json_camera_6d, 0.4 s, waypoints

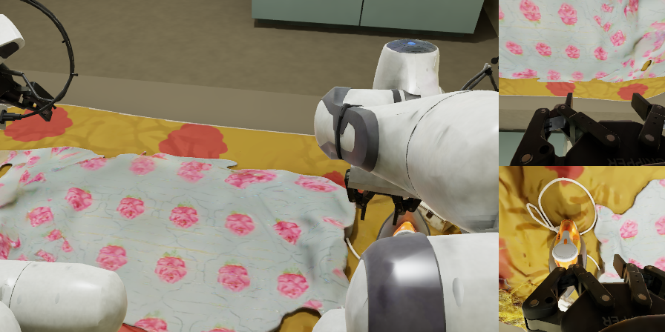R 240 93 894, 5 76 64, -96 -14 24, 52. L -415 -94 901, 9 37 92, -99 -8 13, 88. Camera 916, 0 -76 -65
{"right": {"position": [0.240, 0.093, 0.894], "rotation": [-0.274, 0.629, -0.727, -0.960, -0.140, 0.241], "gripper": 0.052}, "left": {"position": [-0.415, -0.094, 0.901], "rotation": [-0.121, 0.924, -0.363, -0.989, -0.080, 0.126], "gripper": 0.088}}

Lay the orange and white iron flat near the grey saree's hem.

{"right": {"position": [0.292, 0.099, 0.891], "rotation": [-0.267, 0.679, -0.684, -0.961, -0.136, 0.240], "gripper": 0.088}, "left": {"position": [-0.415, -0.094, 0.901], "rotation": [-0.120, 0.924, -0.364, -0.989, -0.079, 0.126], "gripper": 0.088}}
